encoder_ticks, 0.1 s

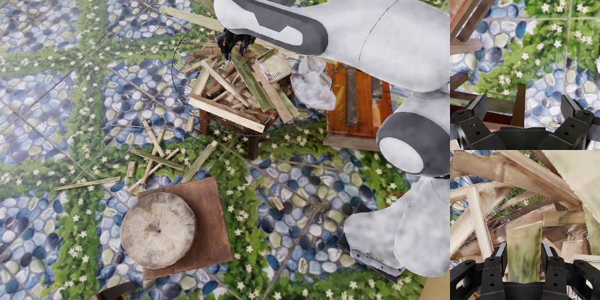R joints 3 19 -20 -87 11 106 -35, 651 -413 352, 4 7 -100, -47 -88 -8, 37. L joints -1 -41 -1 -154 1 111 44, 322 274 317, -2 2 -100, -100 2 2, 85. Camera 321 63 987, 24 -30 -92, -80 -60 -2
2086,2268,1825,1057,2172,3259,1648,37,2035,1581,2041,298,2056,3315,2549,85

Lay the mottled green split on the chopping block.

2094,2282,1831,1137,2157,3186,1664,1,2035,1581,2041,298,2056,3315,2549,85
